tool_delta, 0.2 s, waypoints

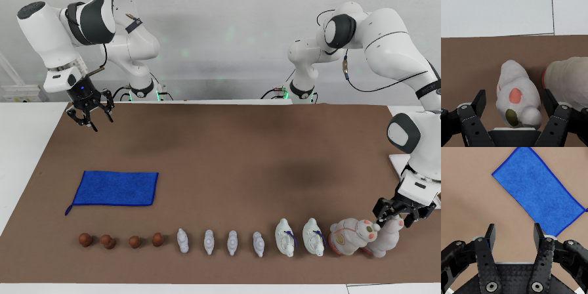R -375 614 544, 19 97 -17, -70 1 -71, 54. L 514 710 250, 1 95 -31, -100 1 0, 76. Camera 875, 1 80 60, 100 -2 0

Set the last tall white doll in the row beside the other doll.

R500500500500500500501 L503504437499500499499
